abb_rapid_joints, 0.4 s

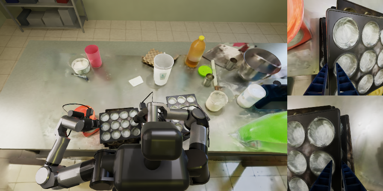R joints -75 -34 59 -114 -63 86 -6, 329 57 170, 19 29 -94, 16 -95 -26, 19. L joints 13 68 25 -124 90 82 59, 289 330 176, 28 -33 -90, 16 -91 38, 16. Camera -96 49 1243, 52 -2 -85, -1 -100 2
T_ROB_R: MoveAbsJ [-74.9,-34.2,58.8,-113.6,-63.4,86.3,-6.2], vmax, fine, tool0;
T_ROB_R: g_MoveTo 18.6;
T_ROB_L: MoveAbsJ [12.9,68.0,25.5,-124.1,89.6,82.0,58.9], vmax, fine, tool0;
T_ROB_L: g_MoveTo 16.3;

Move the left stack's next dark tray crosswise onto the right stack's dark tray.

T_ROB_R: MoveAbsJ [-78.8,-45.3,48.0,-116.0,-76.5,91.4,-12.4], vmax, fine, tool0;
T_ROB_R: g_MoveTo 0.0;
T_ROB_L: MoveAbsJ [-4.4,79.7,19.8,-127.5,97.8,83.1,42.2], vmax, fine, tool0;
T_ROB_L: g_MoveTo 0.0;
